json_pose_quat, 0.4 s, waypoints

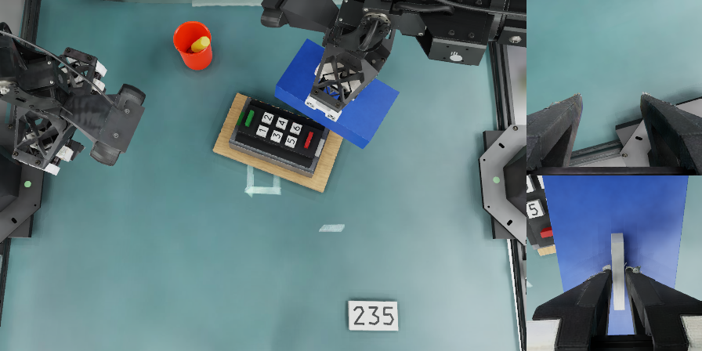R 110 -111 167, 2 4 -100, 85 -53 -1, 8. L 48 247 153, 0 -1 -100, -94 35 0, 39. Camera -149 -7 769, 21 1 -98, 0 -100 -1
{"right": {"position": [0.110, -0.111, 0.167], "rotation": [0.012, -0.875, -0.484, -0.016], "gripper": 0.008}, "left": {"position": [0.048, 0.247, 0.153], "rotation": [0.001, 0.569, -0.822, 0.003], "gripper": 0.039}}

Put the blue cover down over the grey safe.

{"right": {"position": [0.076, -0.035, 0.161], "rotation": [0.024, -0.826, -0.563, -0.023], "gripper": 0.001}, "left": {"rotation": [0.001, 0.569, -0.822, 0.002], "gripper": 0.040}}
